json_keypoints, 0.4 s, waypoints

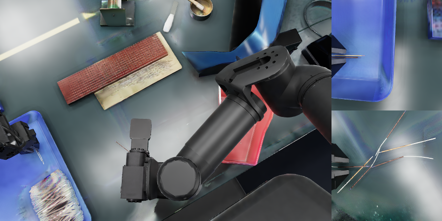R 221 56 21, 0 0 -100, -52 -86 0, 12. L 446 277 25, 0 0 -100, 5 -100 0, 9. Camera 161 24 836, 23 -13 -96, -49 -87 0
{"right": {"points": [220.9, 56.2, 140.7, 229.7, 70.3, 20.8, 212.9, 42.5, 20.6]}, "left": {"points": [445.9, 277.0, 145.5, 447.1, 262.7, 25.5, 445.6, 291.4, 25.5]}}

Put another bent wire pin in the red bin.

{"right": {"points": [218.7, 56.4, 131.8, 225.6, 67.7, 11.8, 212.6, 45.8, 11.7]}, "left": {"points": [446.0, 277.1, 145.5, 447.1, 262.8, 25.5, 445.6, 291.5, 25.5]}}
